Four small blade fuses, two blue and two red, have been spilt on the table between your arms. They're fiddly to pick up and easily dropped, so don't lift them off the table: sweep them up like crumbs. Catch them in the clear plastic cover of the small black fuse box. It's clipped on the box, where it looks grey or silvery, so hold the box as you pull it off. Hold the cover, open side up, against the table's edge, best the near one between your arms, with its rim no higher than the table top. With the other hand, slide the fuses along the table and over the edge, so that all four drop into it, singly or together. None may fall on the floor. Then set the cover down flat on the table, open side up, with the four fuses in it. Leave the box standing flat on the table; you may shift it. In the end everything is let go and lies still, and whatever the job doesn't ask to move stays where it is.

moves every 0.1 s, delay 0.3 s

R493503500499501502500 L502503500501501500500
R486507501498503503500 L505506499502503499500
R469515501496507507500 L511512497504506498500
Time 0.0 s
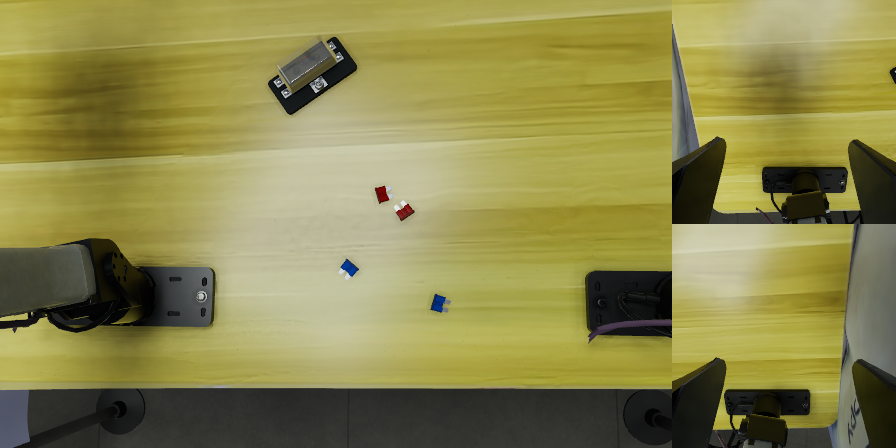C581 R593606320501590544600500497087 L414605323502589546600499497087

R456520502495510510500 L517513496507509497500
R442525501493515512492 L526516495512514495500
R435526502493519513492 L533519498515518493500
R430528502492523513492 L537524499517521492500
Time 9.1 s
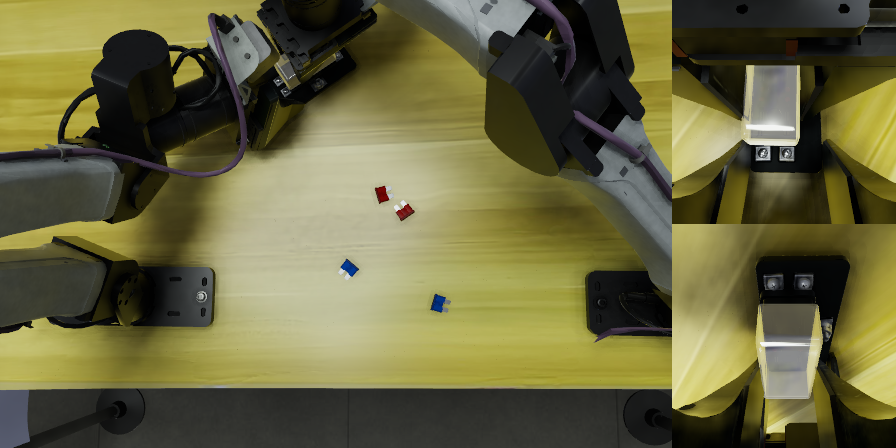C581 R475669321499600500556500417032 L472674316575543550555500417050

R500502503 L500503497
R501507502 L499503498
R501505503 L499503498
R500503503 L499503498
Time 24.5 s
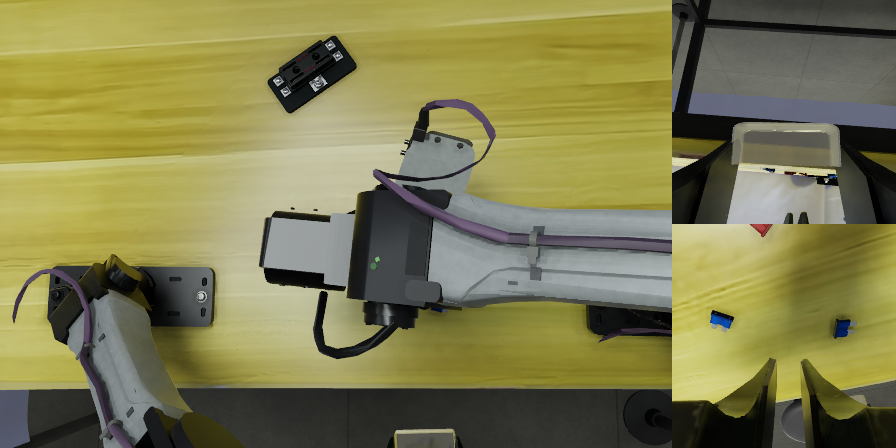C581 R504664259507598518595499470016 L510683211504592540400506497066

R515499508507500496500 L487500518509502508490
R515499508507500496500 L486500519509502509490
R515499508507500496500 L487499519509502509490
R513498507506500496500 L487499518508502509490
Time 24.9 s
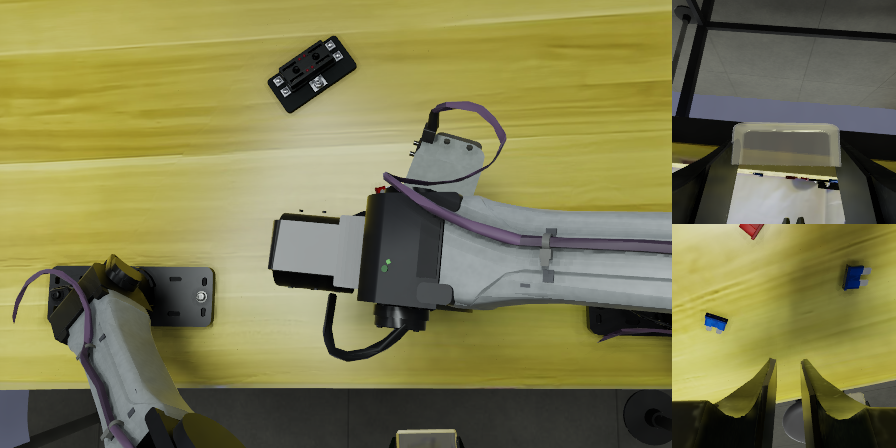C581 R505663259506598518595500470016 L510684211505592539400507498066

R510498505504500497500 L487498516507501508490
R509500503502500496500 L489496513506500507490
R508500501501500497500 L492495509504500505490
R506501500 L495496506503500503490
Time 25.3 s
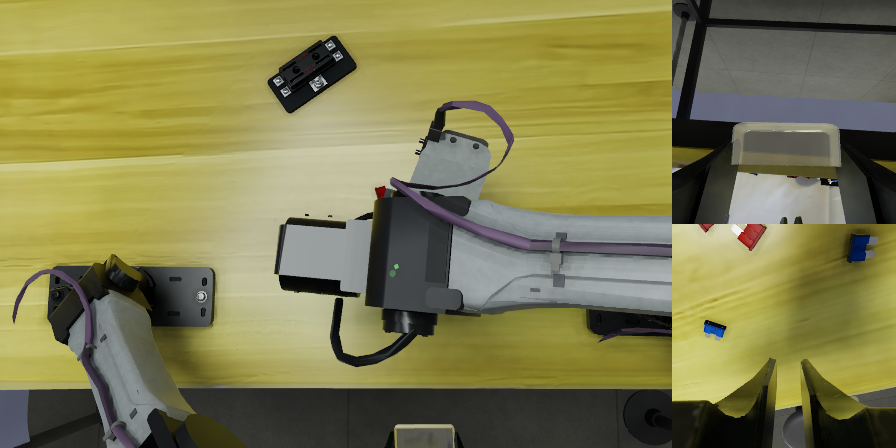C581 R506663261507597523595501470016 L509685213503590543400503500066

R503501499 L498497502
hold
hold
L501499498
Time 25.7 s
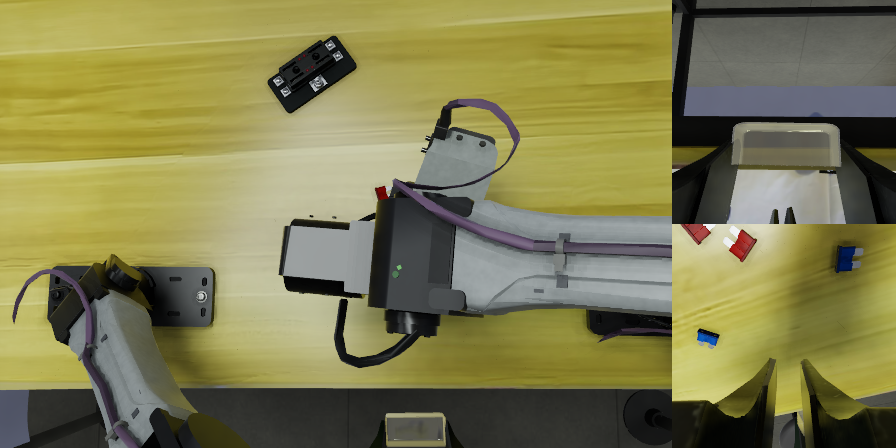C581 R509663261509597524595499469016 L507684216499589546400499500066

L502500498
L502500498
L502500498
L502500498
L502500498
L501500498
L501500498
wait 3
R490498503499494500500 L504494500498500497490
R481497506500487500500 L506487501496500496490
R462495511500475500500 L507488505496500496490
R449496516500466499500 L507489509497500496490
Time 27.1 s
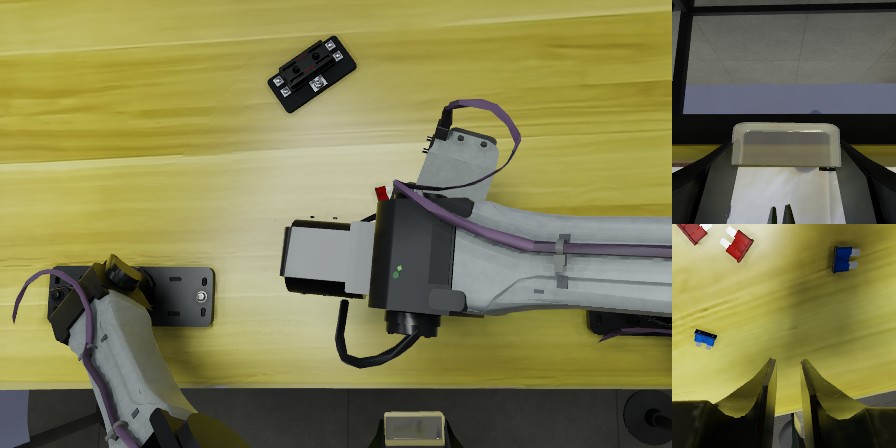C581 R509663261509597524595498470016 L507683216499588547400499500066

R442499520500459498500 L506489512497500496490
R440499524500456498500 L506489512497501495490
R440499524500455499500 L505491511497501496490
R441499523500454499500 L505493510497502496490
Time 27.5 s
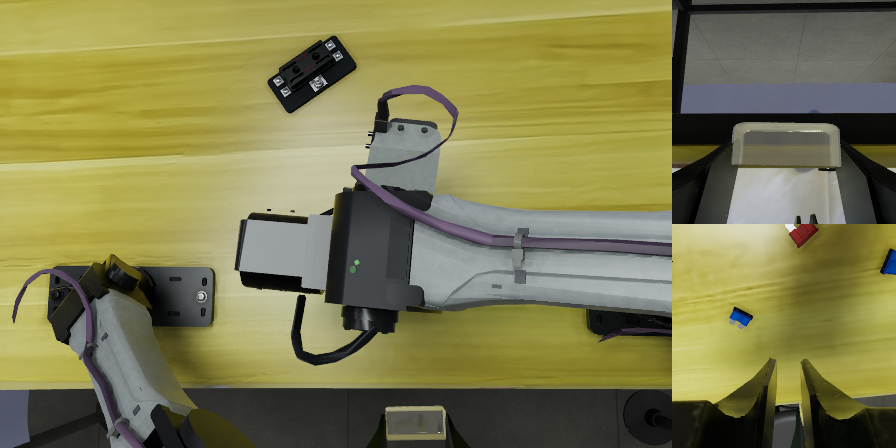C581 R495660263502597525600499496016 L507684218498588547400498499066

R461504515500462498500 L504497508497502497490
R479509510499470498500 L503500506498502498490
R502515503499481497500 L504497503498501498490
R509517500499489499500 L504495503498501498490
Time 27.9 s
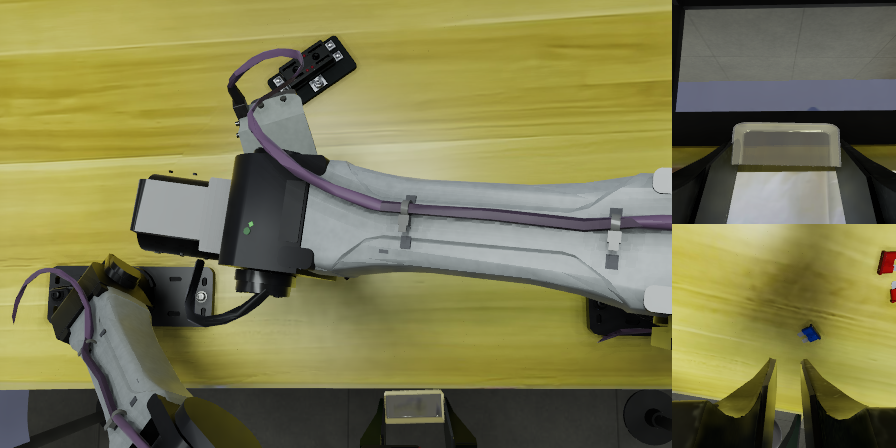C581 R477657269490597524592500538016 L506685222497588548400497499066

R512518499499494500500 L503494503
R508508499499496504500 L503494503
R496497501500497507500 L503494503
R490494502500497508500 L503494503
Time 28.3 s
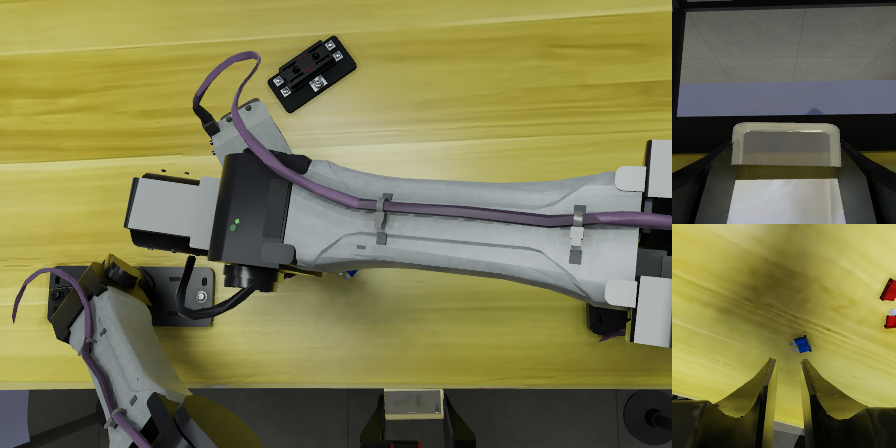C581 R483664268496598522588493548016 L507685222497588548400497500066

R488496503500498507500 L502494502
R490498504500498505500 L502493502
R492498503500498505500 L501494502
R492498503500498505500 L501496502
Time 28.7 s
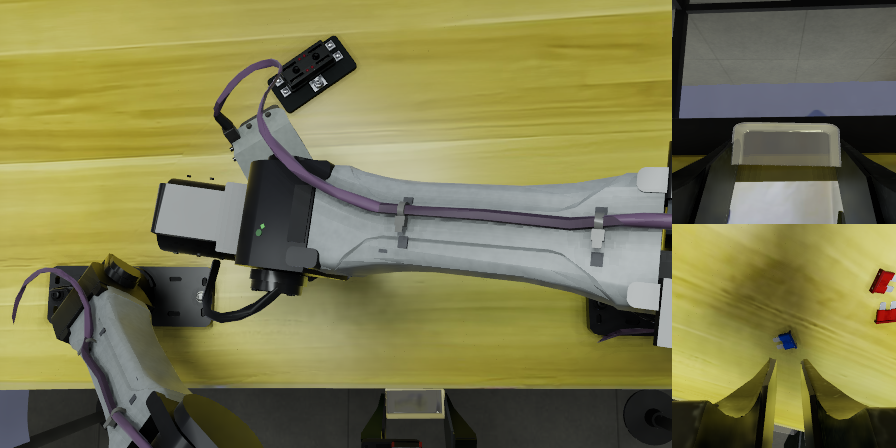C581 R484663268494597522587495548016 L507685222498589546400498500066

R493498502500498504500 L499498502
R495498502500499503500 L499499502
R497499502 L499499502
R499499502 L499499502
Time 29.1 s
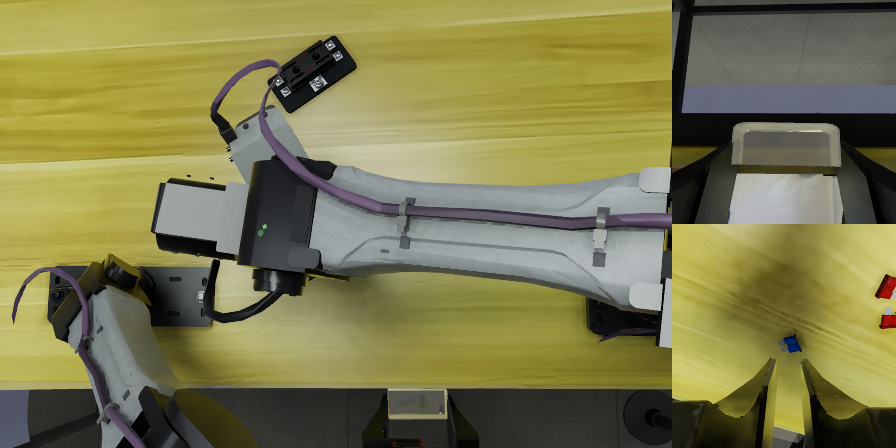C581 R483663268491597522587497550016 L508684223499589545400499500066

L499499502
L499499502
L499499502
L499499502
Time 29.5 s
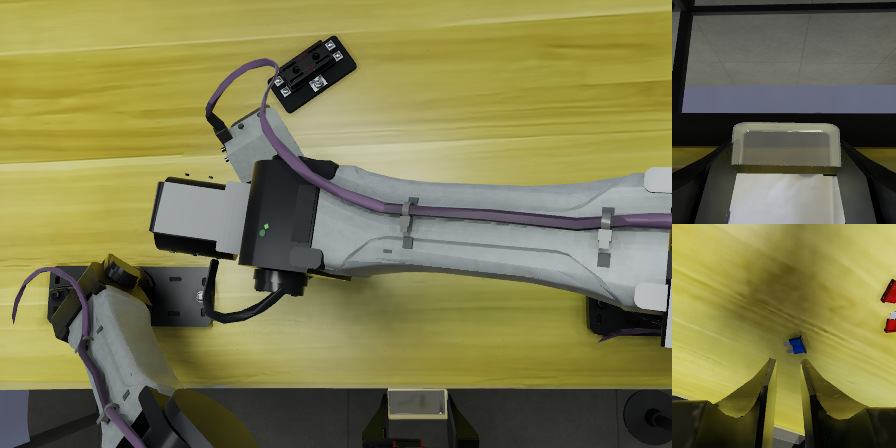C581 R482663268489597522586498550016 L508684223499589545400499500066

L499499502
L499499502
L499499502
L499499502
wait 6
R501507504505502502500
R502513507511504504500
R503521508514504506500
R498524509515504508500
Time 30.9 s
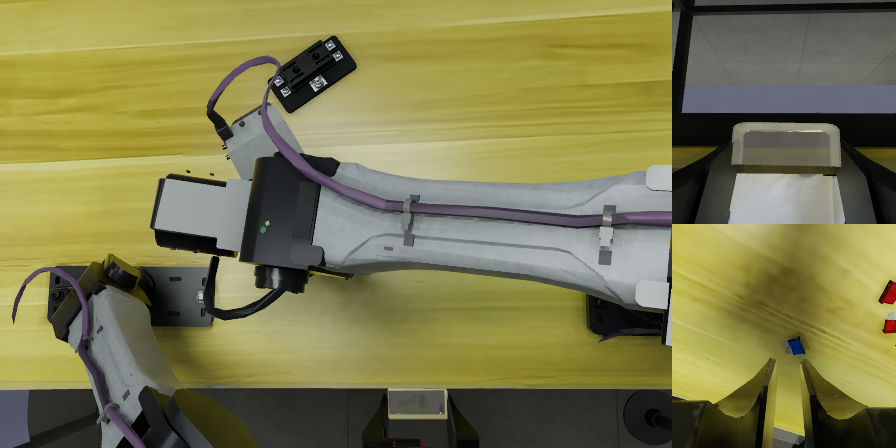C581 R483664268489597523587498550016 L508684223499589545400499500066

R494525505512502507500
R491524505509502505500
R490520504506502503500
R493521503505501501500
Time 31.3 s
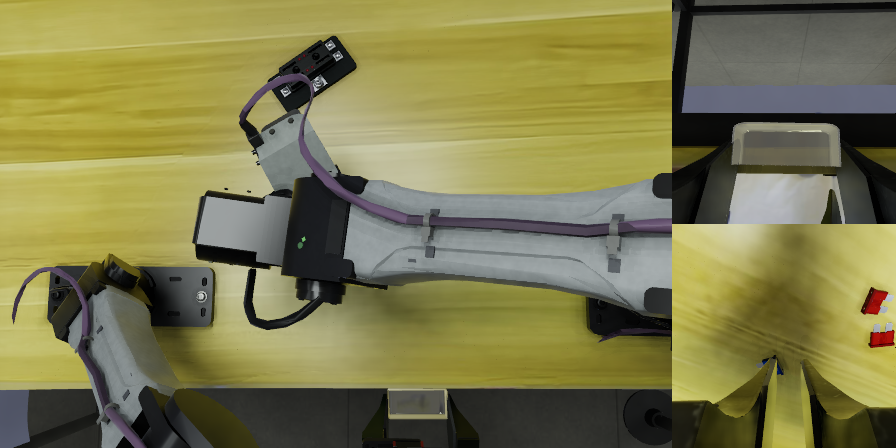C581 R488672270489594531588494548016 L508684223499589545400499500066

R496519501504501500500
R499519500503501499500
R499512497503501500500
R499506495503501501500
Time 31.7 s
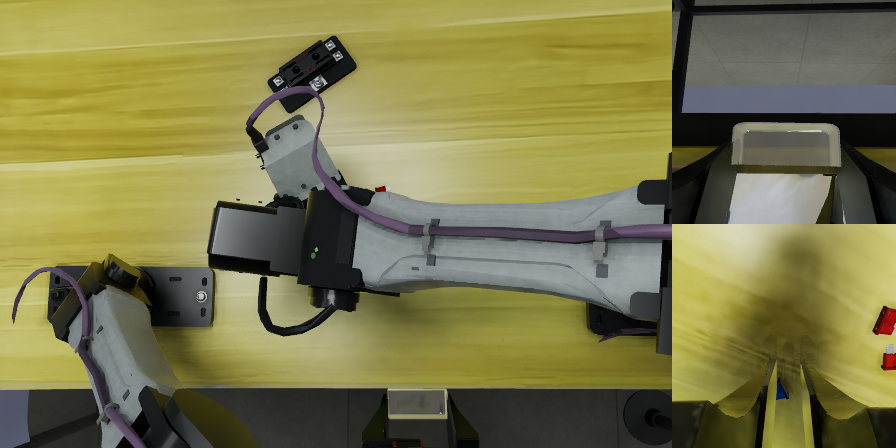C581 R486675271485593534588497547016 L508684223499589545400499500066

R503505490503501500500
R507504486
R512504481502500498500
R516504480502500496500
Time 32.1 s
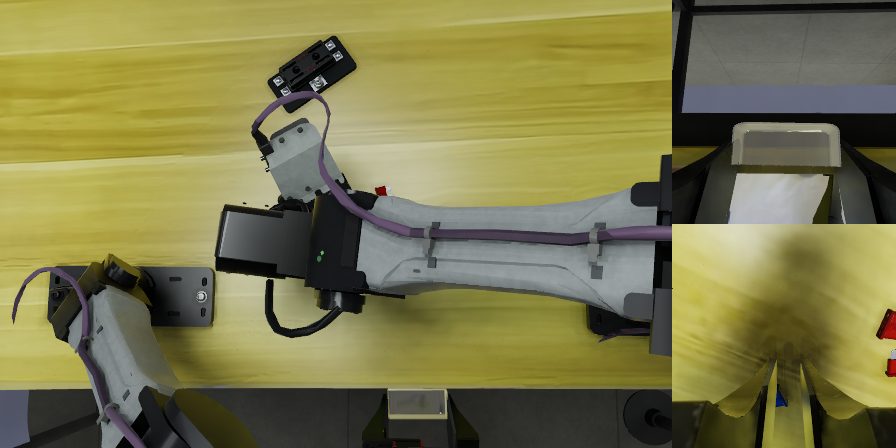C581 R486676270484592535589498546016 L508684223499589545400499500066

R517503480502501496500
R519503481502501495500
R521503481502501495500
R520502481502501496500
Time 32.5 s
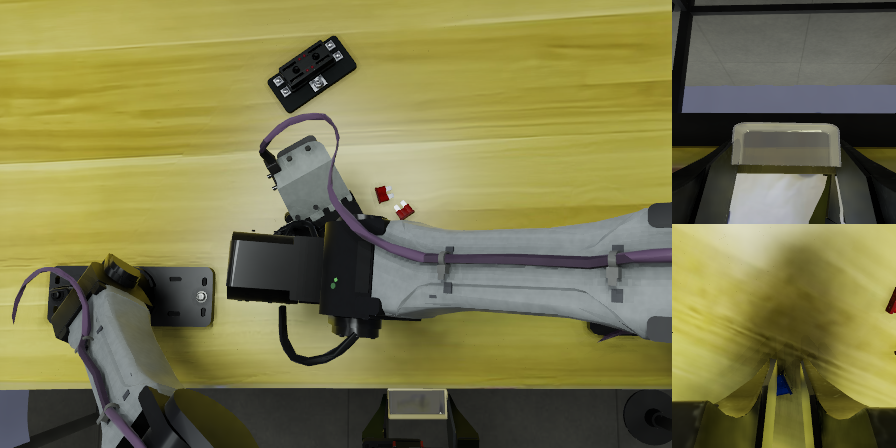C581 R488676265483592535588499547016 L508684223499589545400499500066

R520502480502501496500
R520502479503502496500
R519501479503502497500
R519502480503502497500
